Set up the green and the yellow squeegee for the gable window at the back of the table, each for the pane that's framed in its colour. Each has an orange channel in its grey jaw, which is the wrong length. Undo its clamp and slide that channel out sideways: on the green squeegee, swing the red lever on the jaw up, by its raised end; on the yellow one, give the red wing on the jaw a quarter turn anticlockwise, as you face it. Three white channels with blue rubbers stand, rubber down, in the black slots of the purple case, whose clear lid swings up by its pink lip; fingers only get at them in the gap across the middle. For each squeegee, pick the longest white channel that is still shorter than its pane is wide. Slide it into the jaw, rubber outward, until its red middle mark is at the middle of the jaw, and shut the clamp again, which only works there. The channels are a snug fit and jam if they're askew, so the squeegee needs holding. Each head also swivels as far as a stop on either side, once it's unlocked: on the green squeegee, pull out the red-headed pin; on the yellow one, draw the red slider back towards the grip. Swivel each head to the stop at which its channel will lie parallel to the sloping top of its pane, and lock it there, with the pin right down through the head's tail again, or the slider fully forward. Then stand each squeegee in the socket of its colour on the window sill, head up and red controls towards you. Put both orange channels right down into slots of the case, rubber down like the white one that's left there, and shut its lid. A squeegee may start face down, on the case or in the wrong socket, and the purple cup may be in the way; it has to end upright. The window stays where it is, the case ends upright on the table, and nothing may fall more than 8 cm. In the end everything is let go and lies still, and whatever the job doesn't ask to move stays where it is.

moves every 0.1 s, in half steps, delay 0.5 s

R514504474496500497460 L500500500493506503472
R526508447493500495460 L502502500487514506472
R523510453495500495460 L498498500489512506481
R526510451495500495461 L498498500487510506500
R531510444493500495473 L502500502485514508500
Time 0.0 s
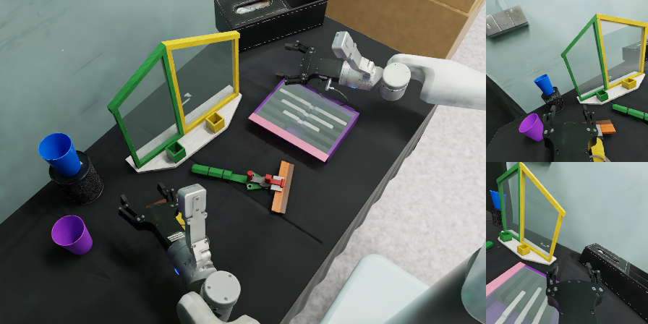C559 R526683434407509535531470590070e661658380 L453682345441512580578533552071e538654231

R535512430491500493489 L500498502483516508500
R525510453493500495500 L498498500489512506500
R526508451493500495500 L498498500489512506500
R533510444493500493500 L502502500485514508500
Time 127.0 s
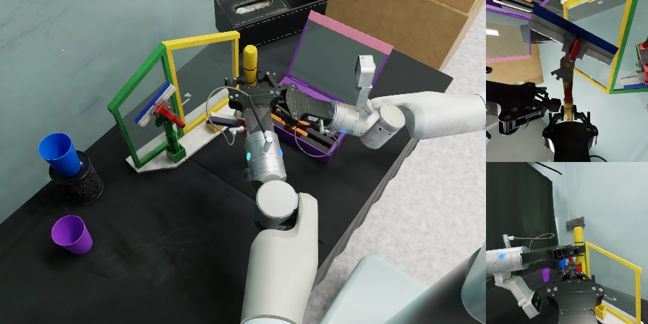C559 R511648376406466501499505600000e652659381 L506638385487491599401500486022e508624243

hold
hold
hold
hold
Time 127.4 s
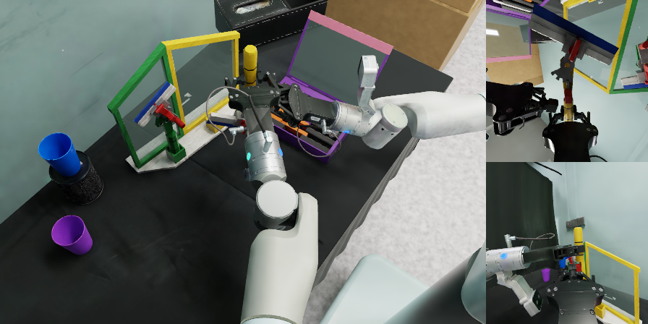C559 R512648376406466501500505600000e655659381 L506638385487491599401500486022e509624244

R528510504500500498500 L500504502503500490490
R556522506501498496500 L498506502509500479490
R545522507 L498510502506500485490
R543520512500500490500 L498512502504498484490
R554520520500500484500 L496510501507498479490
R565528526501500480500 L500512502510500477490
R546520517500498486500 L498512500506500485490
R546520517500498486500 L498510502506500485490
R555522522501498482500 L496510501509500479490
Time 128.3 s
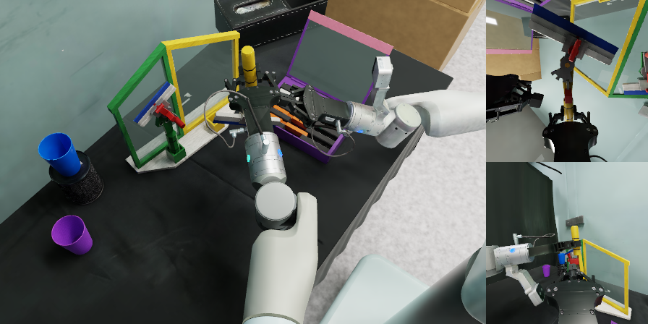C559 R521651378405469501499505600000e663655383 L505638385485488598402512486022e509627245

R565528528501498480500 L498512502510500477490
R544520517500498486500 L498512502504500484490
R546520517500500486500 L498510502506500485490
R556520520501498482500 L496510501509500479490
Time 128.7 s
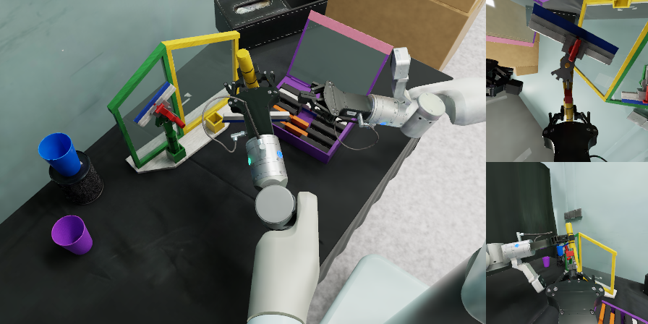C559 R532655382402479501499505600000e673647388 L505640386483484597404526488022e511630246

R567526526501498480500 L498514502510500477490
R546518517502498486500 L498510502504500484490
R544520515500498484500 L498510502504500484490
R555522522501498482500 L498508502509500479490
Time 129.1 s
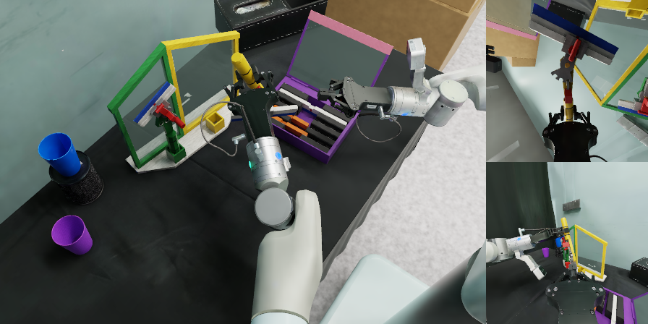C559 R542659387400490500499506600000e682636392 L504640386481480596409539490022e513633247

R565526528501498480500 L500512502510500477490
R546520517500500486500 L500512500506500485490
R546518517502498486500 L498510500506500485490
R557522523501498482500 L496510501509500479490
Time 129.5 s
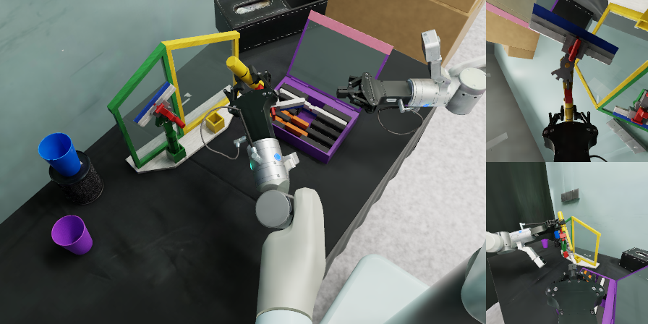C559 R553663391400502499499506600000e688622396 L503642386478478595415552492022e514636248

R566528530501498478500 L497512504510500477490
R546522519500498484500 L500512502506500485490
R545520521500498484500 L500510502506500485490
R554522528501498482500 L496510501507500479490
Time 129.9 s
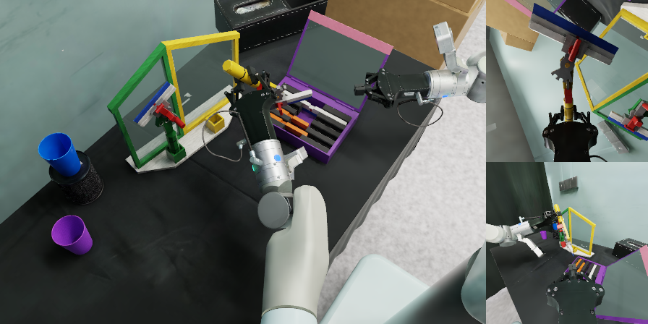C559 R563666396401512499499505600000e690607399 L503643387475475594422563496022e517640249

R563526538501498478500 L498512502510500477490
R546518527502500484500 L500512502506500485490
R541514535504498484500 L500512502507500483490
R546516543503496480500 L496512501509500479490
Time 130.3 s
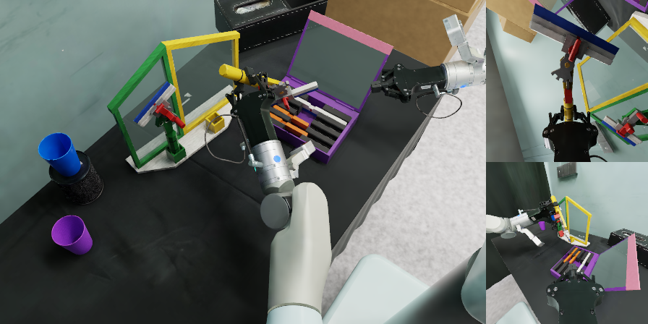C559 R573670401403524498499505600000e688593401 L503644387472473592431573500022e519643251

R552516558503496478500 L497514504510500477490
R535510540502498486500 L500512502504500484490
R515500549506496489500 L499512504507500479490
R503492561506492487500 L495516505513500470490
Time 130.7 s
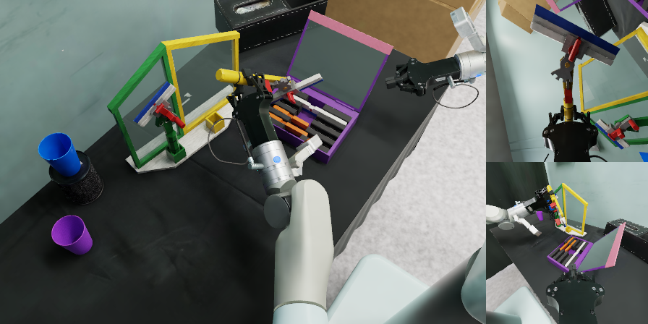C559 R583673407406535496498505600000e686582401 L502645388467472590442581505022e522646252

R497486558507496491500 L499516504509500479490
R496492528 L499518504510500477490
R499500504e513510496 L495520505515502468490
Re513512496 L497522508518502462490
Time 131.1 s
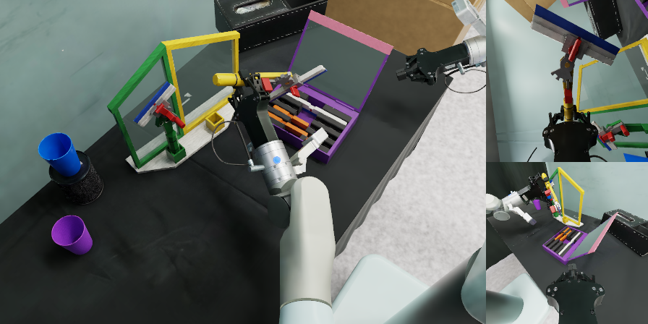C559 R590676415412546494495504600000e684577401 L501647388463471588454589510022e526649253

L493526507516500462490
L495526507516500464490
L493524507516500464490
L493526507516500462490
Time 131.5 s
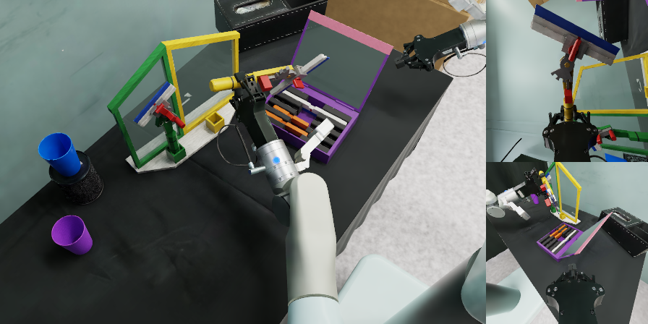C559 R590675422414550494493501600000e684576400 L500649390458471586473594519022e531653256

L493526509516500462490
L495528509516500464490
Re511510496 L493526509518500464490
Re511510496 L493528509518500462490
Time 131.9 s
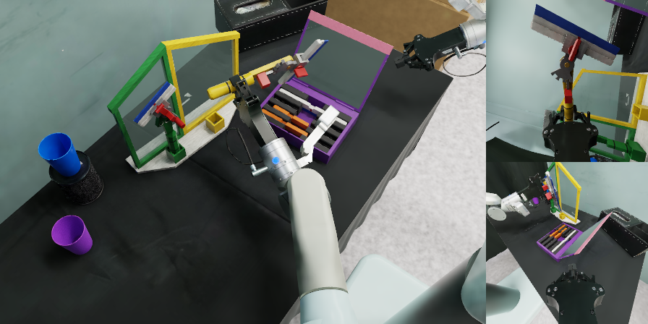C559 R590674422413550494493501600000e685577400 L498654391450473583499595530022e537658259

R498496502 L493528509516498462490
L492530511516500464490
L492530511518500464490
L490532511518500464490
